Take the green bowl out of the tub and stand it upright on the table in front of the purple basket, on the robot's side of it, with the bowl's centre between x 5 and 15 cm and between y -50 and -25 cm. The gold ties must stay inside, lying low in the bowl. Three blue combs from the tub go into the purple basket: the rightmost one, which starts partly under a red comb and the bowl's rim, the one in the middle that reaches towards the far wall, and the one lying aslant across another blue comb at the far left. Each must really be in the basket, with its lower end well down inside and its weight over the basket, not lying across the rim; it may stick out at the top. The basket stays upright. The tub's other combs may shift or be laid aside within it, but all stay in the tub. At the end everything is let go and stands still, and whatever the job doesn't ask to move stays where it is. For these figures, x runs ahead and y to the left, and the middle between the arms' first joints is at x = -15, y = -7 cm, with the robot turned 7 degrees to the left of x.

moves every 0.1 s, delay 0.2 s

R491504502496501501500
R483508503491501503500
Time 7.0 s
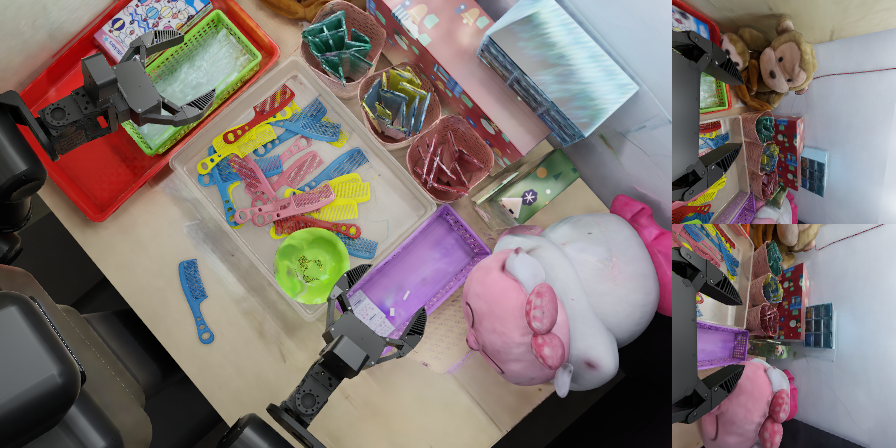C585 R525762253560530574577500437094e446787165 L453761336582528549551499414095e353789269

R473508508490500502489
R483502506493500502489
R479508505489500505491e557484493
R490506498489504504495e559482494
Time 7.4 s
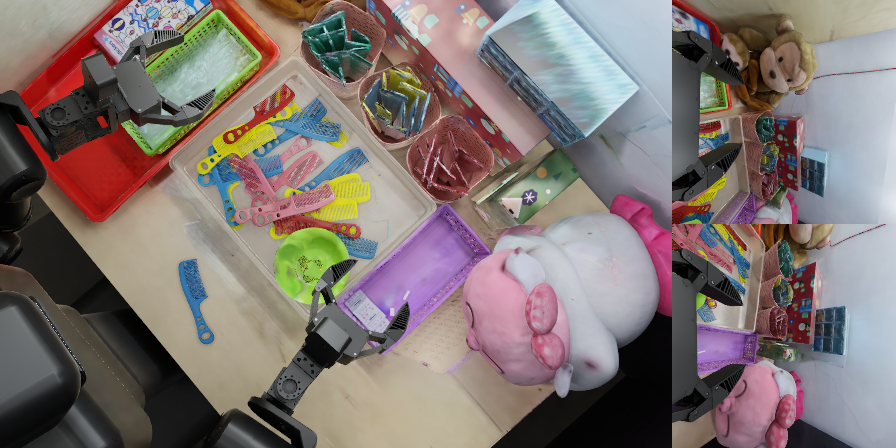C585 R516766256559540570578495437088e451787167 L453761336582528549551499414095e353789269

R477509499484503506492e566476496
R469512498479504508493e602443466
R472514495480504508494e604431457
R470530486473506510490e628379457
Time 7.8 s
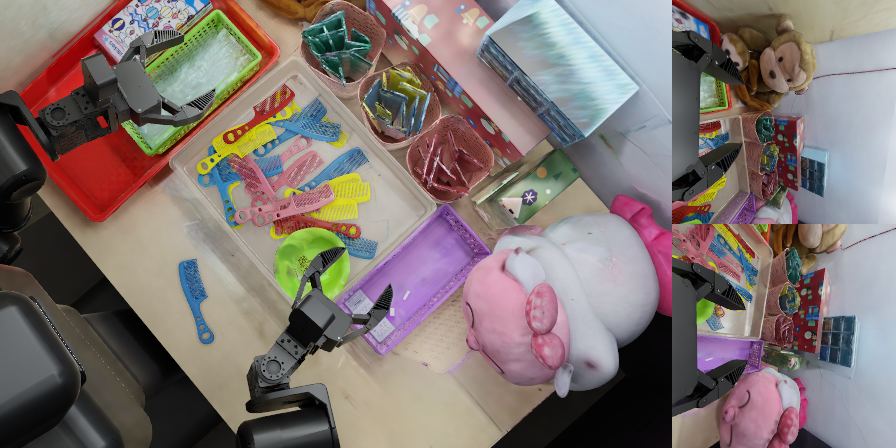C585 R508764262558546567578492438079e471775163 L453761336582528549551499414095e353789269

R471539484469508510492e623341488
R483537478473509507494e588361502
R490541470470514506490e569353527
R492541469468516505492e550345552
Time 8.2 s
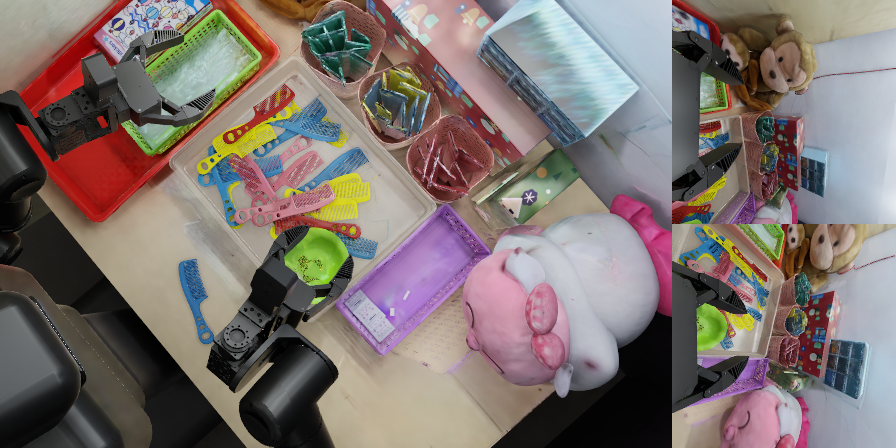C585 R492768268550561561583488445070e499749163 L453761336582528549551499414095e353789269

R502535468472516503494e532370548
R505533469470517500490e516386559
R501528475470516499492e501404568
R503515486479510497494e493435552
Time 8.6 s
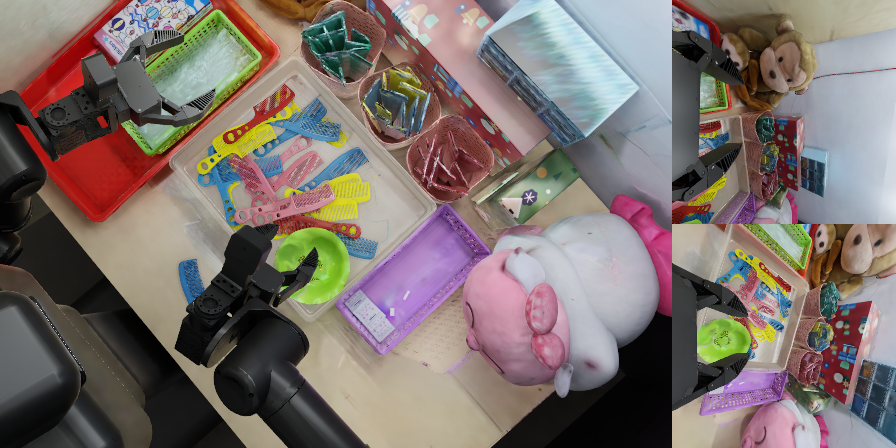C585 R483777265546578542581483443062e509723175 L453761336582528549551499414095e353789269

R495509502487503498490
R479517507485502504491
R483512507490501503494e487487535
R489512508492501502490e487486529
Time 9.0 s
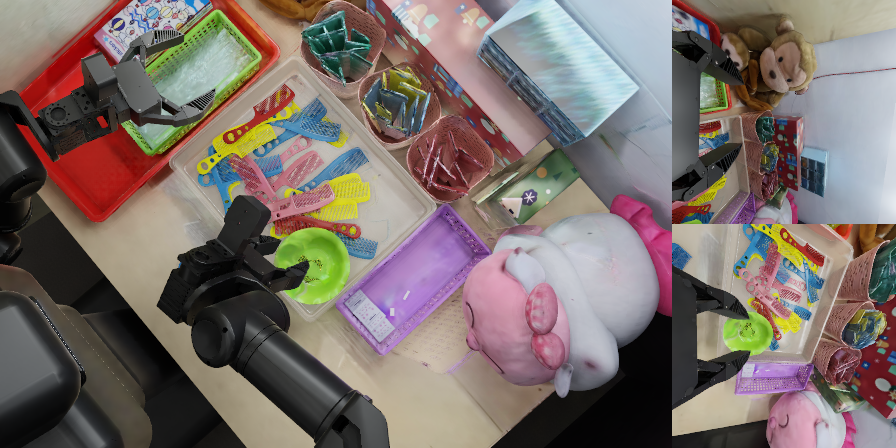C585 R478785262547587512576467444051e506703197 L453761336582528549551499414095e353789269

R491514507490502502492
R491514507491501502494
R493512505493501502500e487491522
R494510504495501502494e487487519
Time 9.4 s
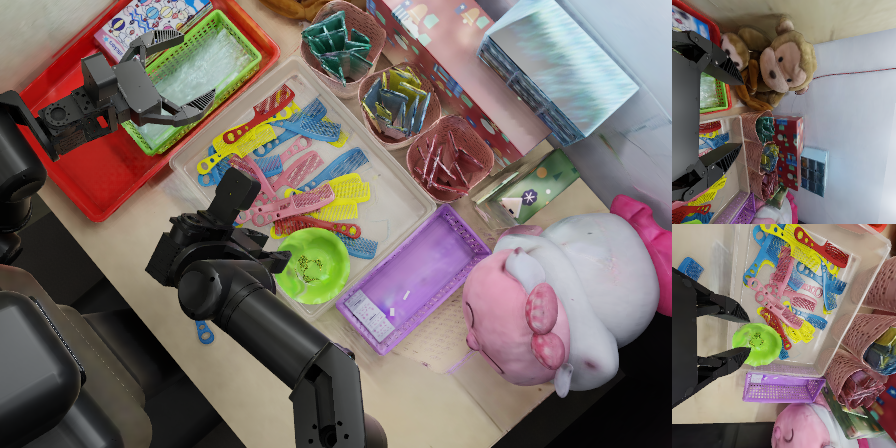C585 R473791265544590500576463447043e501701208 L453761336582528549551499414095e353789269

R499507505496501500494
R498507503496501501495
R497507503496501501500
R497506503497500501500e493499510
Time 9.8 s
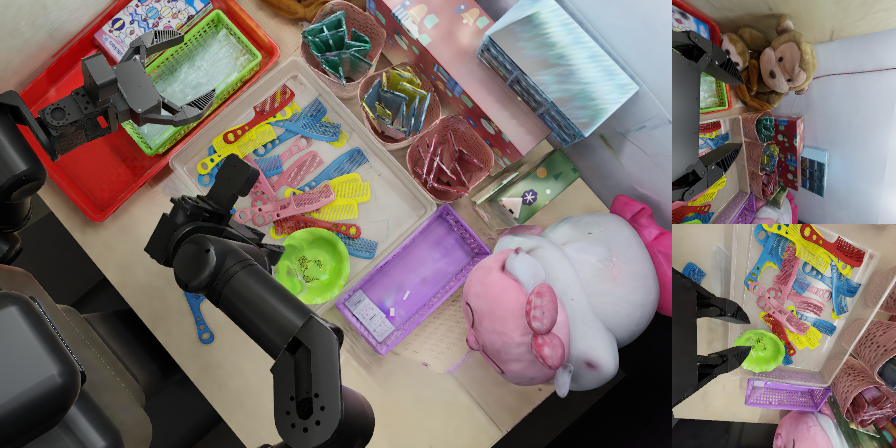C585 R472793266543590495576461448038e498699214 L453761336582528549551499414095e353789269

R497506502497500501500e494499509
R499505502497501500500
R499504502
R499502500
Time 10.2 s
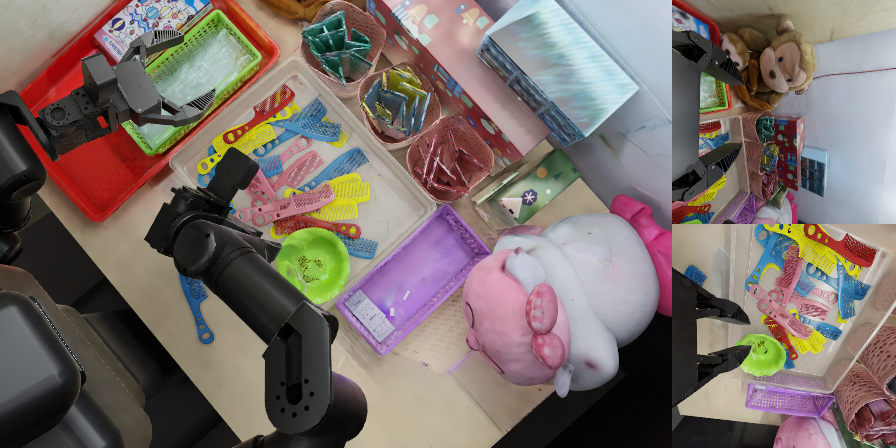C585 R470796267542590490576459450037e496700217 L453761336582528549551499414095e353789269

hold
hold
R506507501498500498500
R512514502496499496500
R513516501497500497500
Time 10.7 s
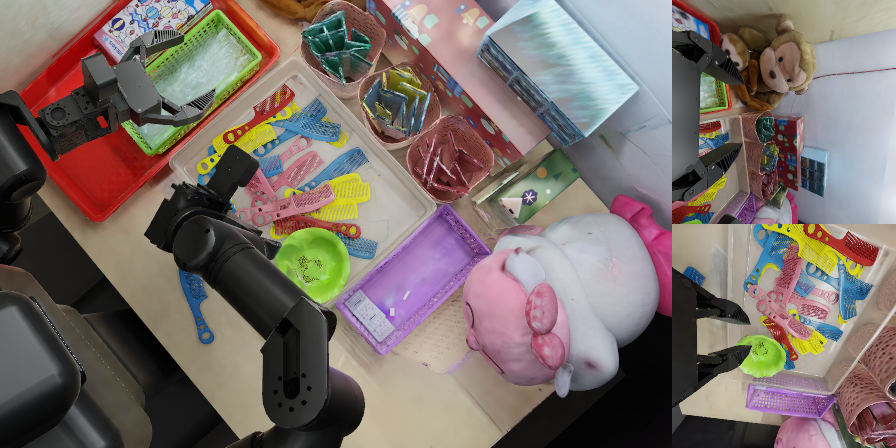C585 R471797267543590489576458450037e495701218 L453761336582528549551499414095e353789269

R511515500498500498500
R509515499
R507514499
R507513498
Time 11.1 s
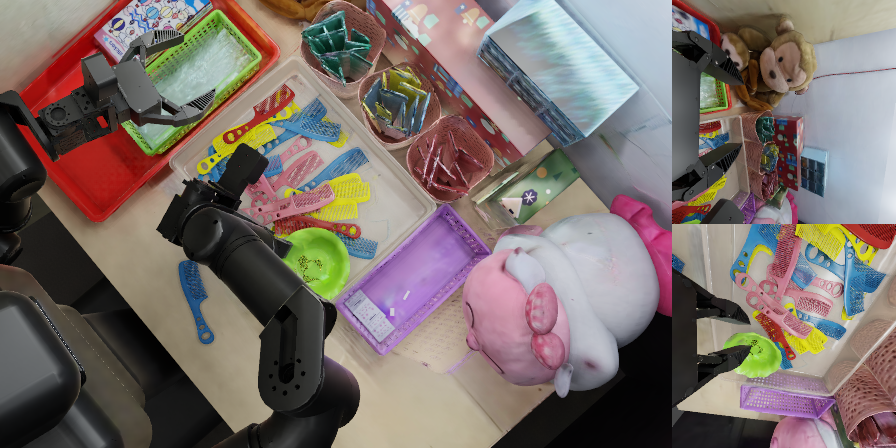C585 R476804267546588486575454452037e494705220 L453761336582528549551499414095e353789269

R507512498e504512496
R504507499500500500463e504509496
R501503500500501500463
R500500501501500500474
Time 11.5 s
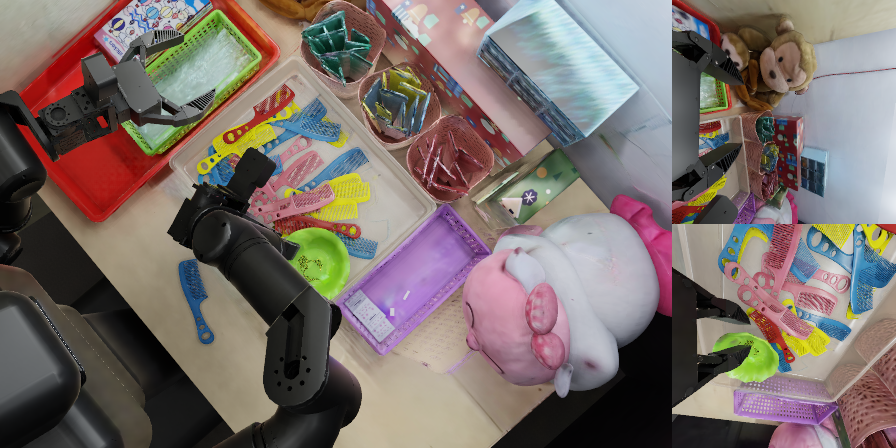C585 R478808267546588486574453452018e495707220 L453761336582528549551499414095e353789269

R500500501501500500492
R499500501500500501495
R499500501500500501495
R499501501501500500495
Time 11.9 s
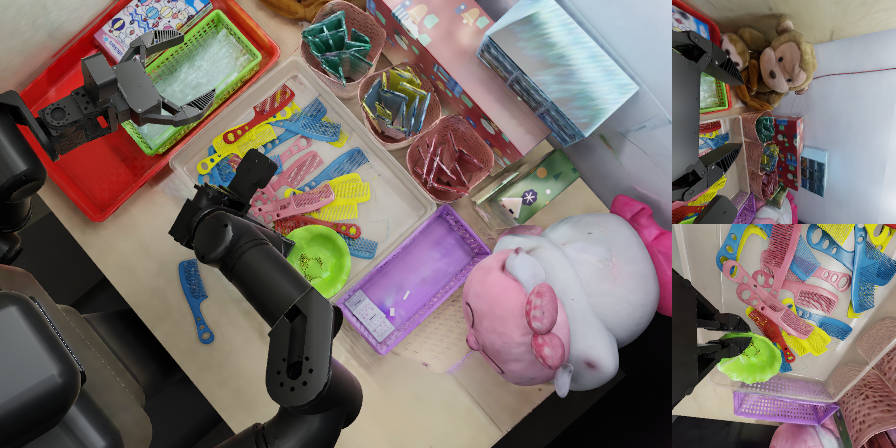C585 R478807267546588486574453452006e495708219 L453761336582528549551499414095e353789269

R499488503501500502495
R499475504502500503495
R502460506504500503495
R501454503503500504495
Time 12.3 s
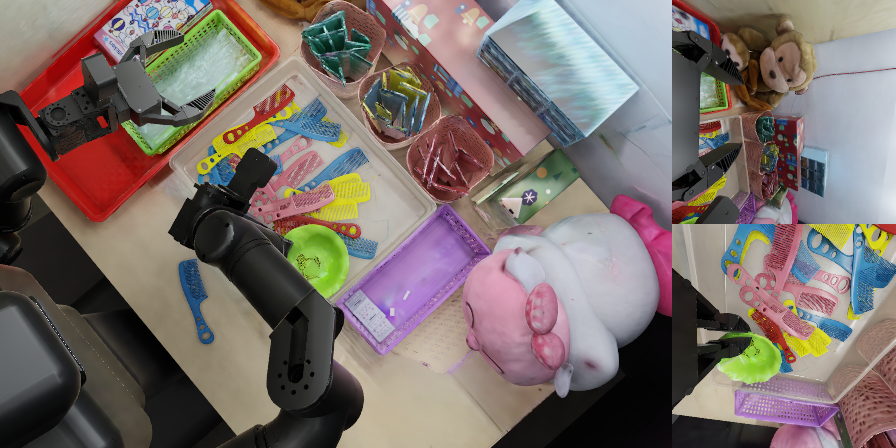C585 R477803268543589488575457451006e496705217 L453761336582528549551499414095e353789269

R502455502503500504495
R502460501504500504495
R502477500502500502495
R501492500
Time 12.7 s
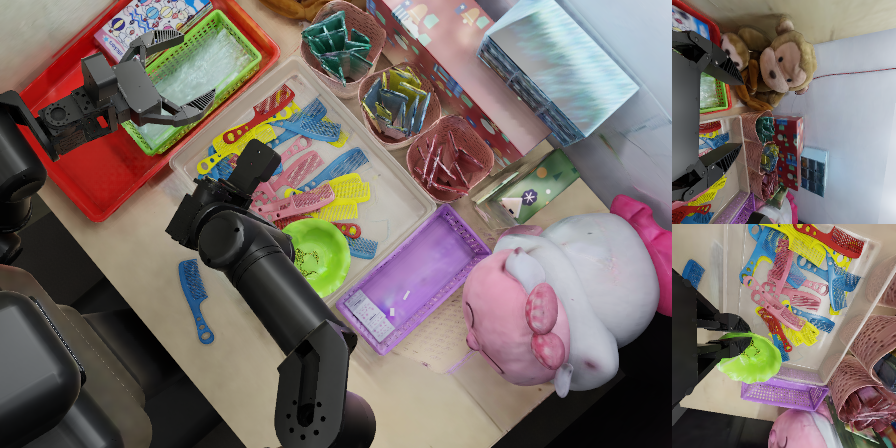C585 R477786268537593491578464449006e499697211 L453761336582528549551499414095e353789269

hold
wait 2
R501499486500502499495
R501498473500503499495
R501499466499503499495
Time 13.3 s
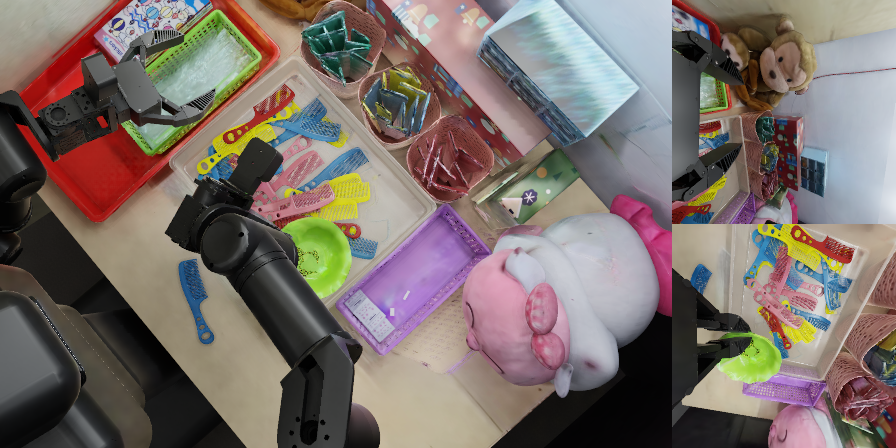C585 R478784265537593491577464448006e500694206 L453761336582528549551499414095e353789269

R501499465499504498495e504485480
R501499465499504498495e502482481
R501498464499504498495
R501499463499504499495
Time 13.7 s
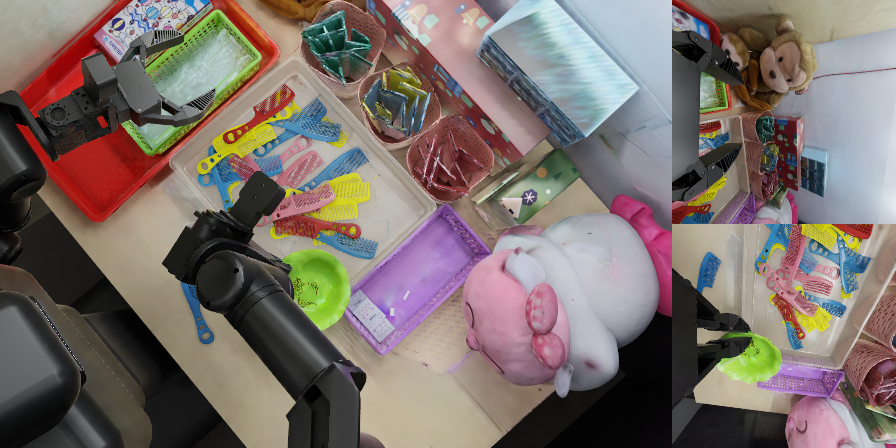C585 R478784252538592488574462444006e503691199 L453761336582528549551499414095e353789269

R501499463499504499495
R501500464499504499495e502489478
R500501464499504499495e500488480
R501501464499504498495
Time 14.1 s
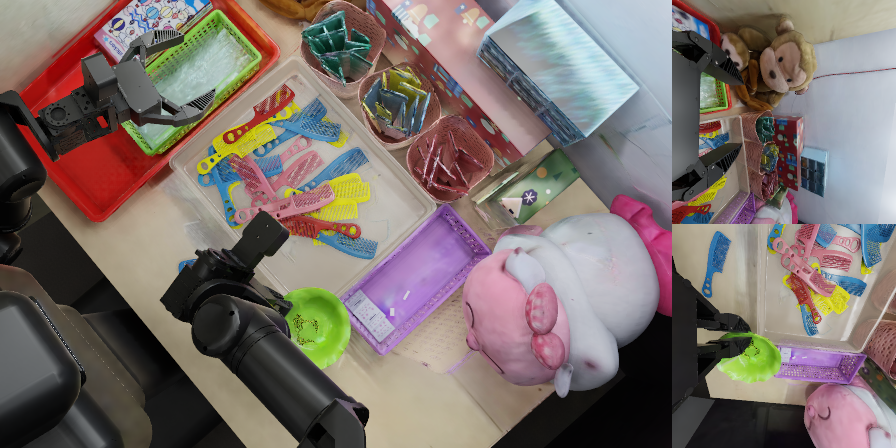C585 R478784235539591484569460439006e505688189 L453761336582528549551499414095e353789269

R500508466499502498495
R500513466498502498495
R500515466498502498495e500497494
R500520470498501498495e499497503
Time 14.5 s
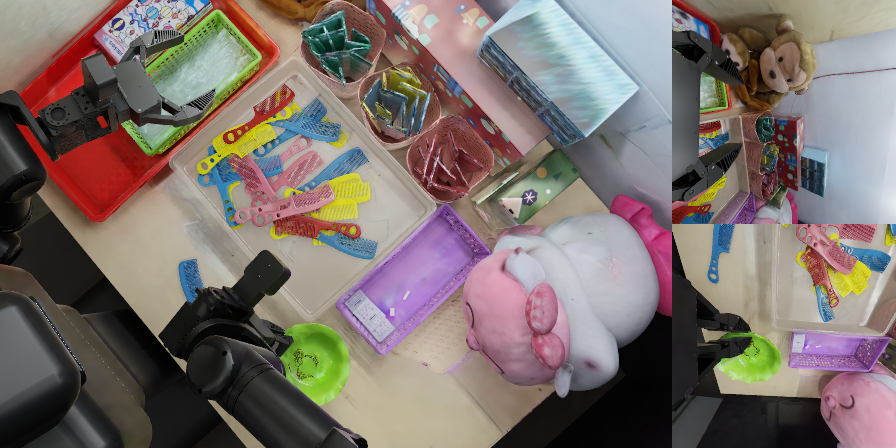C585 R479787222541590482565458437006e505687184 L453761336582528549551499414095e353789269

R501523473497500498495
R500523477497500499495
R499522485
R498521492e496502523
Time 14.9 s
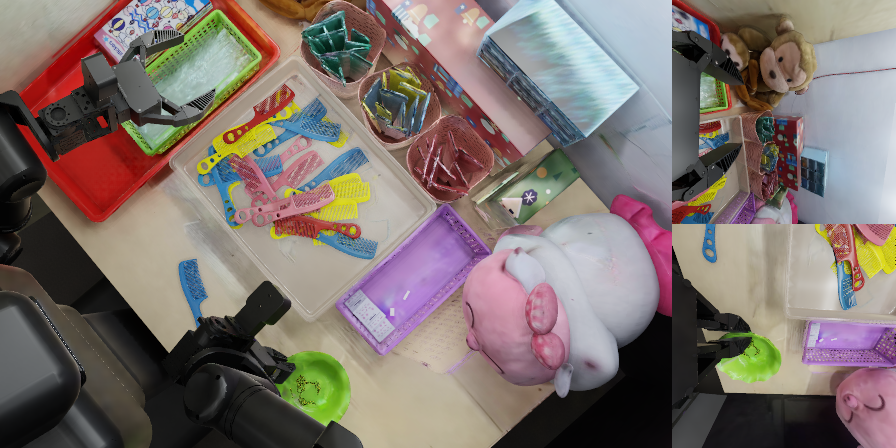C585 R479795213543588480564454438006e505688186 L453761336582528549551499414095e353789269

R499518495e494499525
R503512496
R502511499
R500510500
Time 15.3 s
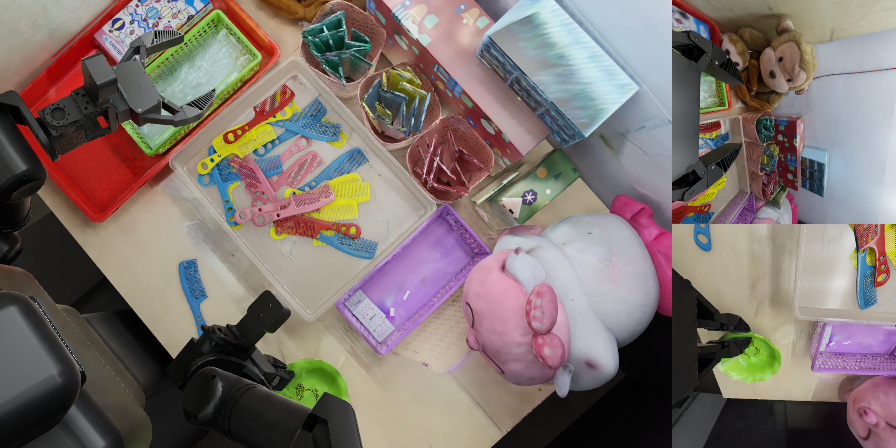C585 R479802211543588479564454438006e504690193 L453761336582528549551499414095e353789269

R500508500e497502513
R501508500e496500513
R502505500
R501505500
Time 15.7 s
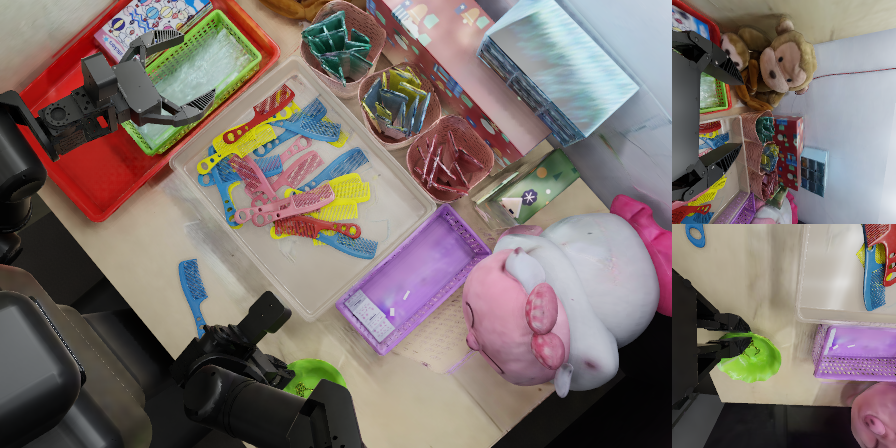C585 R479806211543588479564454438006e504691196 L453761336582528549551499414095e353789269

R500507500
R501505500500500499525
R501502500499500500525
R501500500500500500521
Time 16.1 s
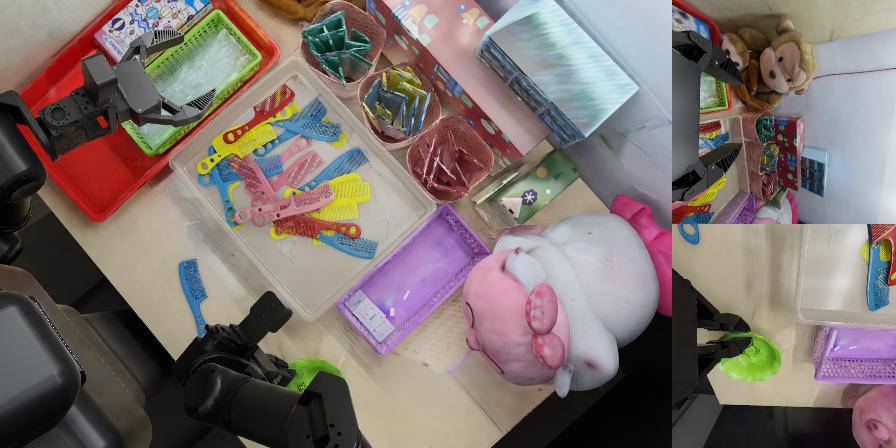C585 R479808211543588479564454438009e504692198 L453761336582528549551499414095e353789269

R501500501501500500509
R500500501
hold
hold
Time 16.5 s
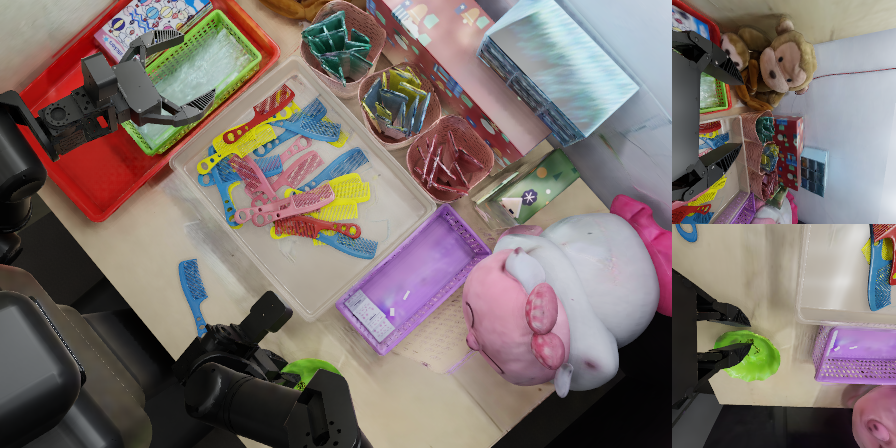C585 R479808211543588479564454438029e503692198 L453761336582528549551499414095e353789269

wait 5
R494487503
R488475506
R487467514502503499500
R490464520503505499500
R502474528506509499506
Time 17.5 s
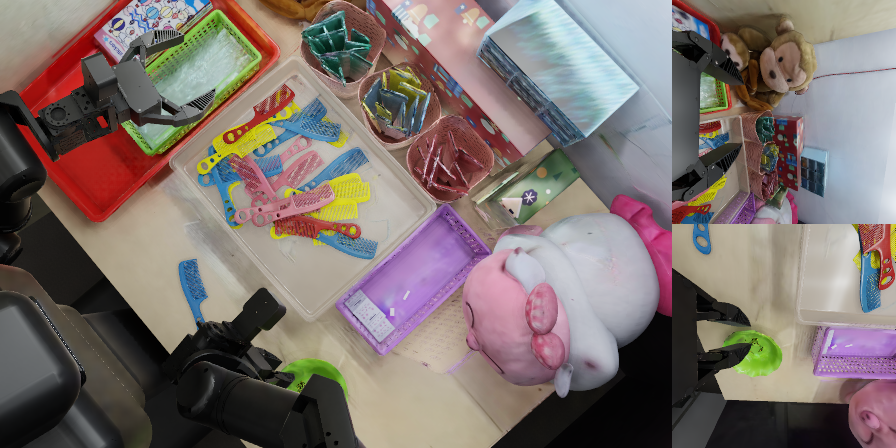C585 R475799213543587477562453437030e503689196 L453761336582528549551499414095e353789269

R513483532508513498506
R512491522505511498505
R513493522505511498505e506510493
R516493525506514498500e507514493
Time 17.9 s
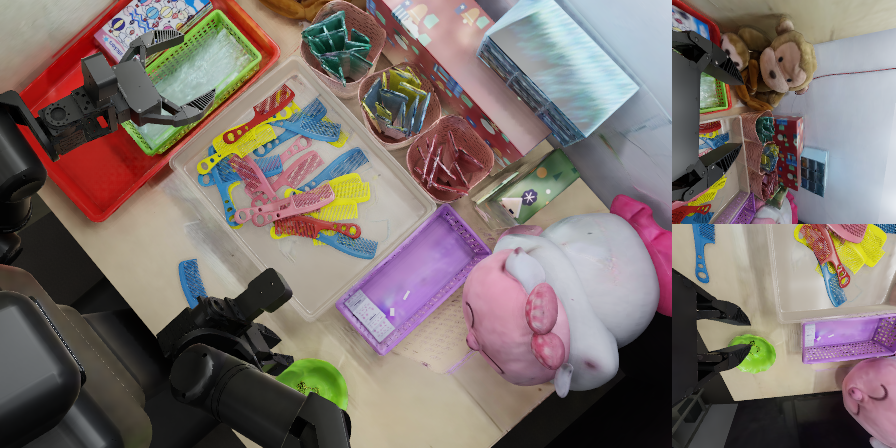C585 R478791224541588478551458425035e504687193 L453761336582528549551499414095e353789269

R511496520505510499500
R512498520505510499500
R517499525506514498500
R513499520505510499500
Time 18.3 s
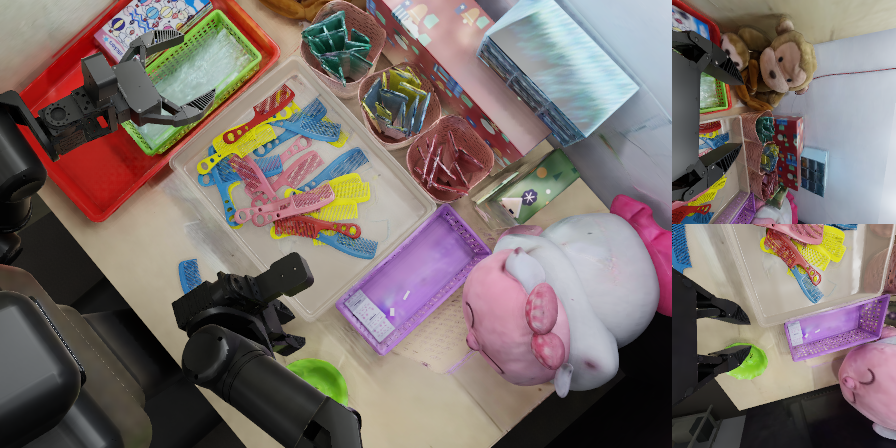C585 R485789234540589478534464413038e505691192 L453761336582528549551499414095e353789269

R512502520505510499506e504516502
R517504525506514498506e505522505
R512504519504510499505
R512503520504510499505
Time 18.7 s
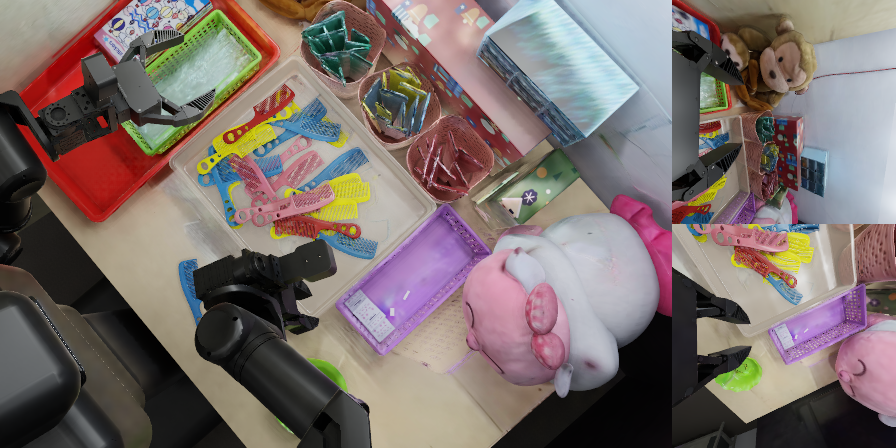C585 R490789242539590479519470407041e506694193 L453761336582528549551499414095e353789269

R517504526506514499500
R513504520505510499500
R512505519505510499500e501518507
R516507525506514498500e500523511
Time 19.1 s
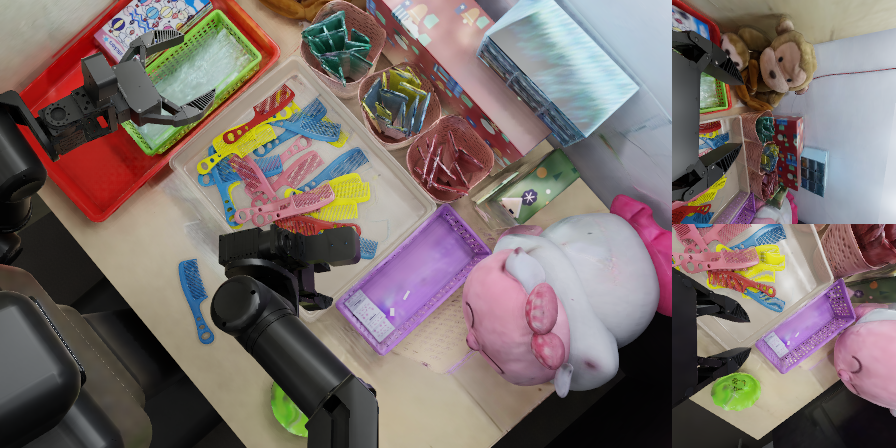C585 R496790251537591480505477403045e506700197 L453761336582528549551499414095e353789269

R511506518504510499500
R511510517504510499500
R515515520507515498500
R509512513504510499500
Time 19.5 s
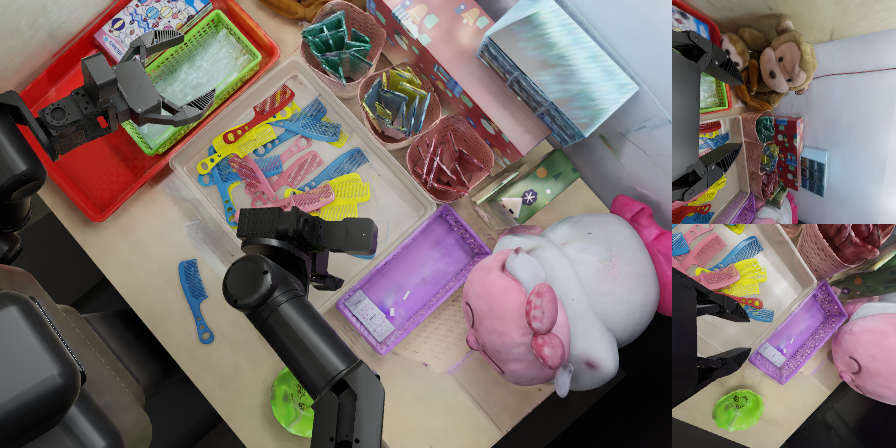C585 R503794261536591481485486402046e505706201 L453761336582528549551499414095e353789269

R506514508503507500505
R507517509504509499505e498523505
R506518506503509499500e498524505
R503516505503507500500
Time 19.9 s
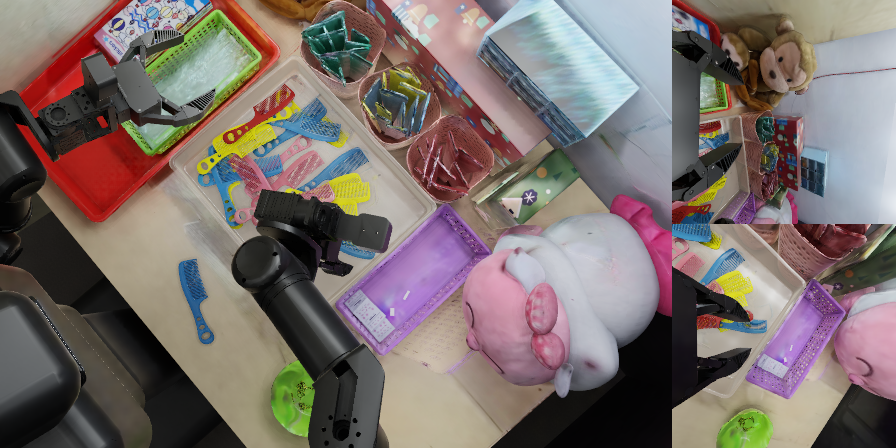C585 R507798265536592483473492404049e504712204 L453761336582528549551499414095e353789269

R504511506503506500500
R503509504502505500500
R502508503501503500500
R501508502501503500500
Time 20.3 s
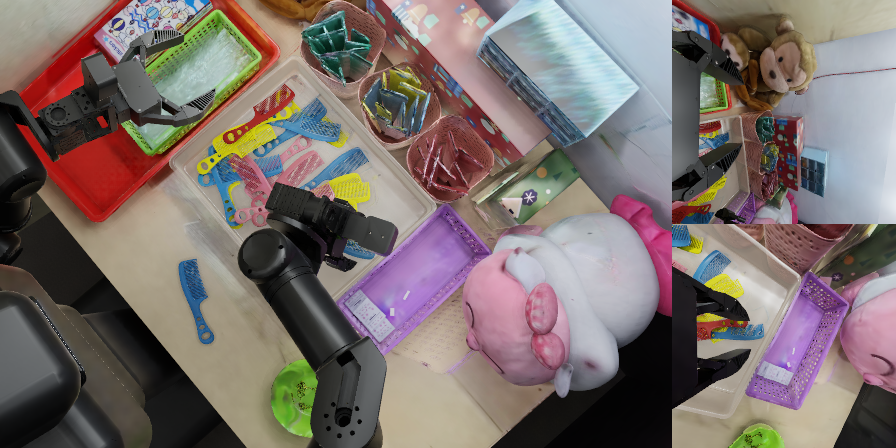C585 R509804267534592483464496407050e503718206 L453761336582528549551499414095e353789269

R501507502501503500500
R501507502501503500500
R501507502501503500500
R500505501
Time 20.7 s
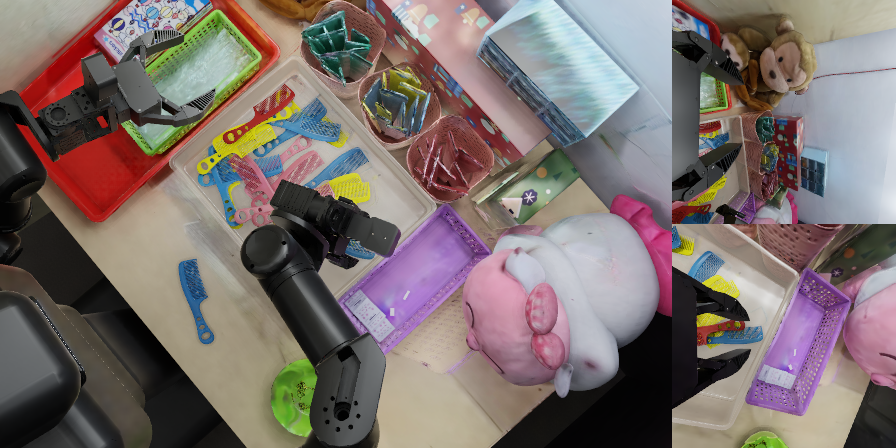C585 R510806268534592483461498408050e503720206 L453761336582528549551499414095e353789269

R499502501
hold
R498501500e500505499
R498501500e500505499
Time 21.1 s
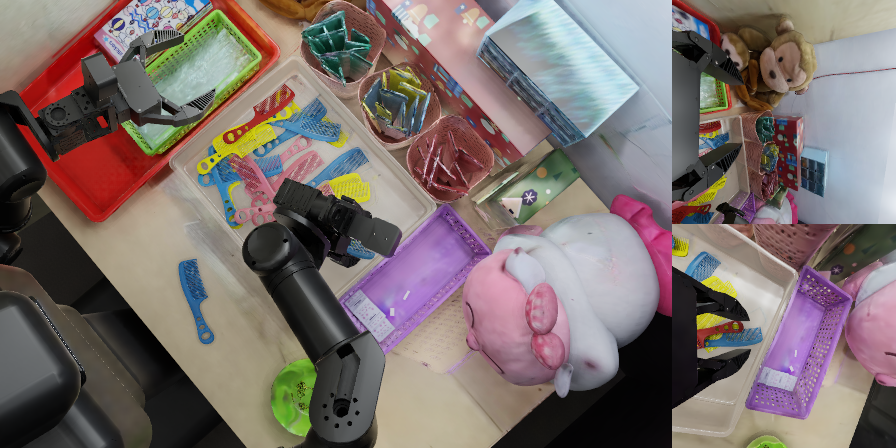C585 R510807268534593483460498409050e503721207 L453761336582528549551499414095e353789269

R498501499
hold
hold
hold
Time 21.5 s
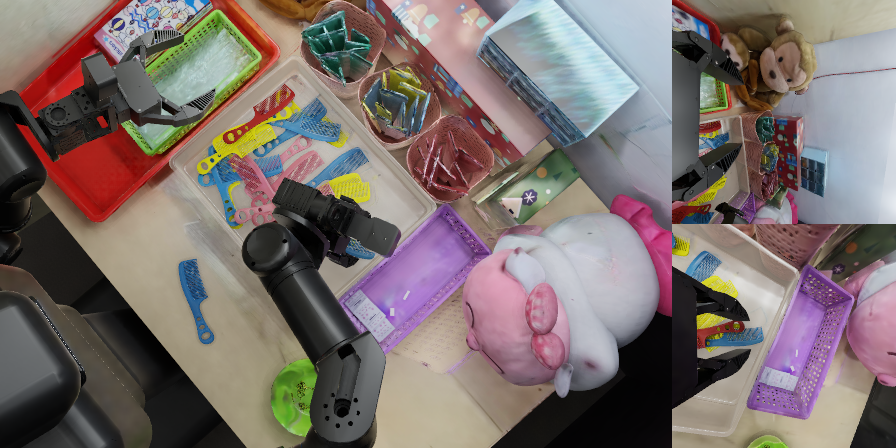C585 R510807268534593483460498409050e503722207 L453761336582528549551499414095e353789269

hold
hold
hold
R502502498
R504504497
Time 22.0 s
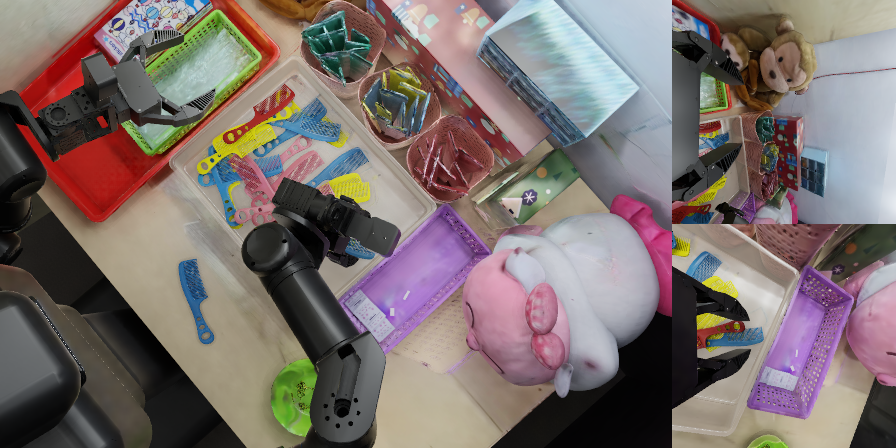C585 R510807268534593483460498409050e503722206 L453761336582528549551499414095e353789269

R504505497
R504505497500499500500
R506505497
R505504497
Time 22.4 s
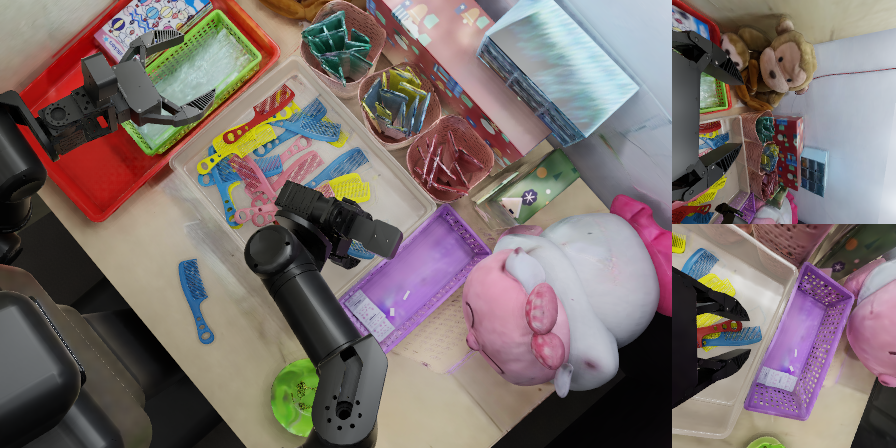C585 R511809267534593483460498408050e503723205 L453761336582528549551499414095e353789269

R504504497
R504505497500499499500
R504505498
R502507498
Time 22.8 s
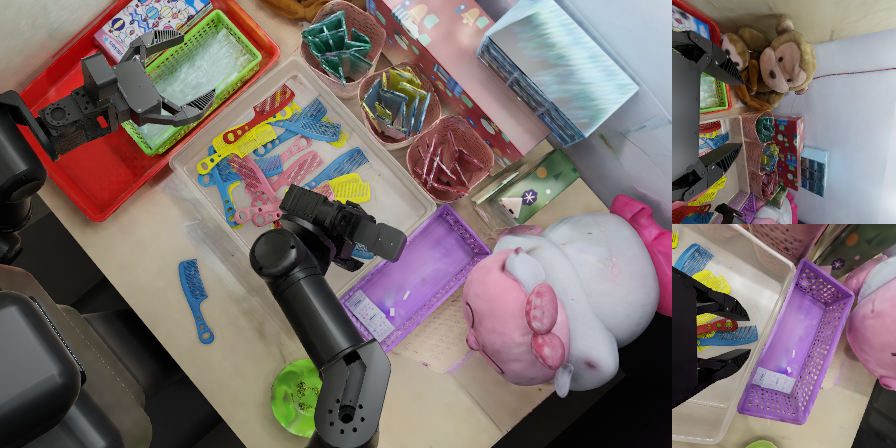C585 R513810266534593484460498408050e503724204 L453761336582528549551499414095e353789269

R502507499
R502506499
R502504500
R501505500
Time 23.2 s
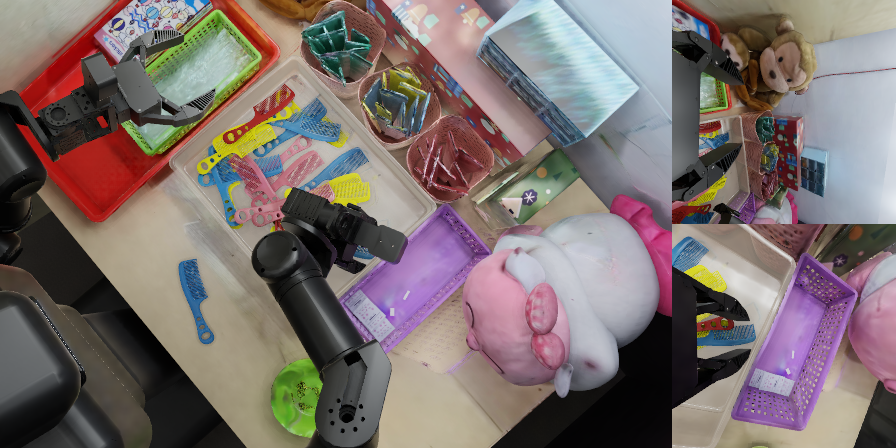C585 R513813265534593484461498408050e503725204 L453761336582528549551499414095e353789269

R501505500
R500505500
R500505500
R500505500
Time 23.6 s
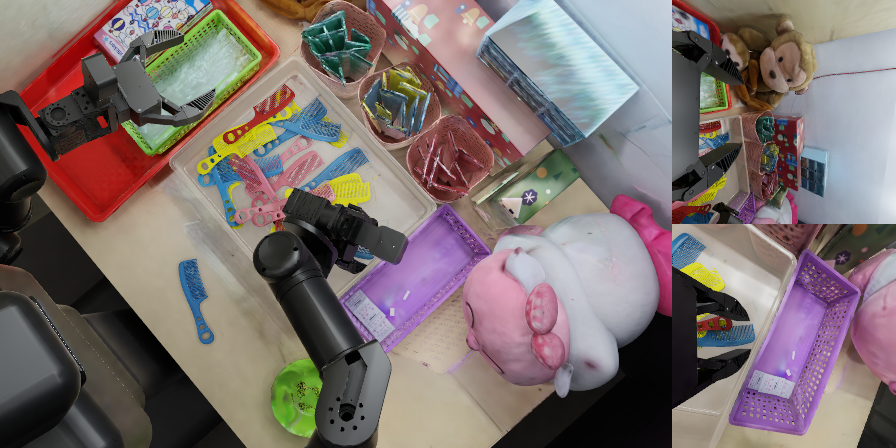C585 R513814265534593484461498408050e503726204 L453761336582528549551499414095e353789269

R501505500
R501505500e500507498
R501505500
R500500500
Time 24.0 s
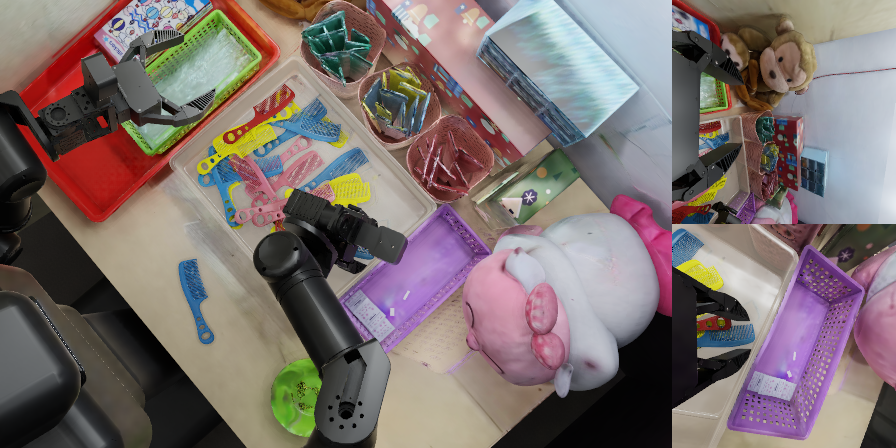C585 R514815266535592484461499408050e503727204 L453761336582528549551499414095e353789269

R500500500
hold
hold
hold
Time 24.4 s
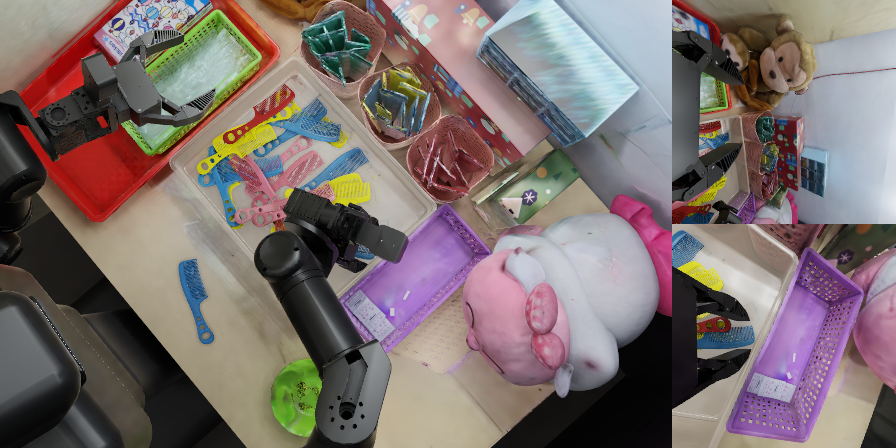C585 R514815266535592484461499408050e503728204 L453761336582528549551499414095e353789269

hold
R500499500500500500491
R500497500501500500491
R499498500500500500478
R500499500500500500482
R500500500500500500487
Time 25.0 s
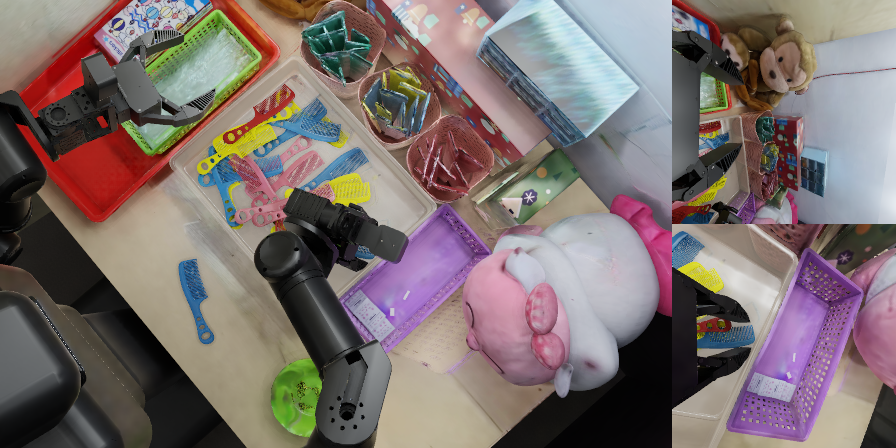C585 R514815266535592484461499408040e503727204 L453761336582528549551499414095e353789269

R501500500500500500488
R501500500500500500488
R500497503498495499490
R499494507496491498490
R499493509495486497490
R500493508495483497490
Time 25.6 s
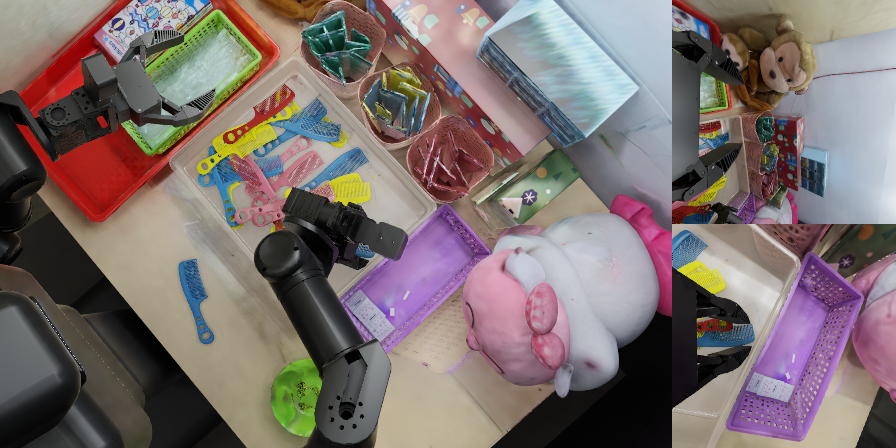C585 R513814267536592483467496406039e503726204 L453761336582528549551499414095e353789269

R501495506496482497490
R500495506496482498490
R501496505496482498490
R502496506497482497490
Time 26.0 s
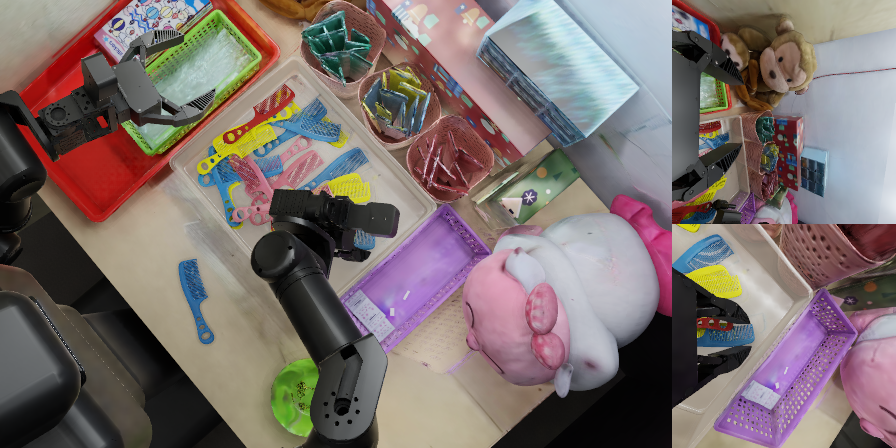C585 R513812270543589487492490401039e503722205 L453761336582528549551499414095e353789269

R502497505497482498490
R502496505497482498490
R504495506498483497490e501482499
R503496506498482497490e501482500
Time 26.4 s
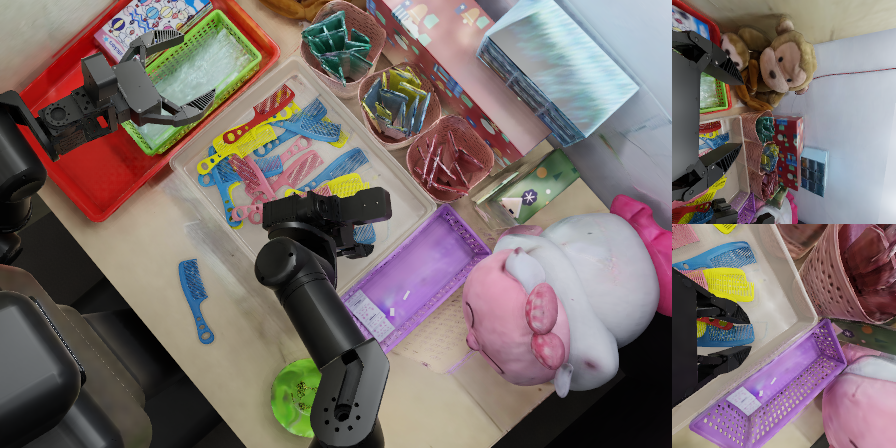C585 R513811272548588496519485403039e504717204 L453761336582528549551499414095e353789269

R504496506498482497490
R504496507499482498490
R506496507500482498490
R507495507501482498490
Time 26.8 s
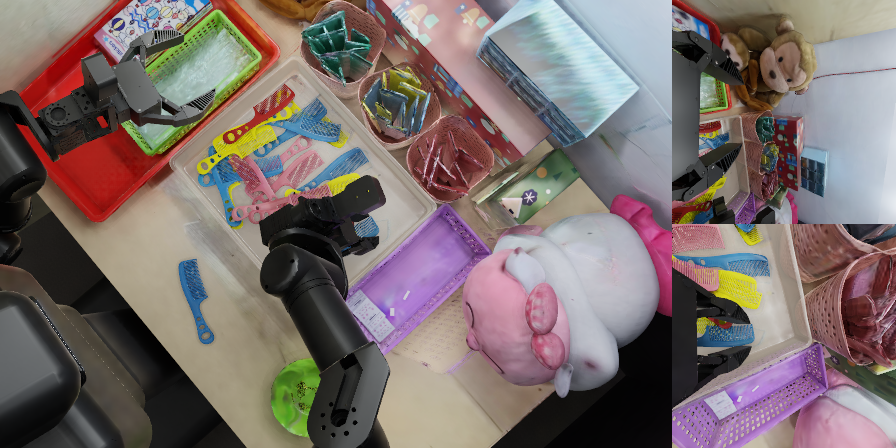C585 R515810276550586509546482413039e505710202 L453761336582528549551499414095e353789269

R508495508502482498490
R509494509502483498490
R512490511506486500490
R516484514510489502490e507497475
